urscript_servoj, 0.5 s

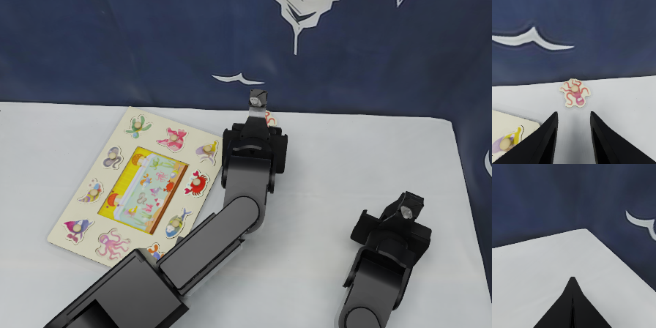R joints 8 8 17 -106 1 -44 24, 395 -262 79, 87 -41 -26, -43 -90 1, 0. L joints 26 3 -46 79 8 42 -46, 525 -30 71, 82 -8 -56, -9 -100 1, 34. Camera 96 -21 747, 47 1 -88, 3 -100 0
servoj([0.1311, 0.1450, 0.3052, -1.8523, 0.0157, -0.7653, 0.4147]) # right
rq_move(255) # right
servoj([0.4454, 0.0572, -0.8110, 1.3868, 0.1471, 0.7275, -0.8050]) # left
rq_move(169) # left

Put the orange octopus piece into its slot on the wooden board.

servoj([0.5154, 0.0000, -0.9537, 1.3893, 0.2729, 0.8486, -0.7822]) # left
rq_move(165) # left
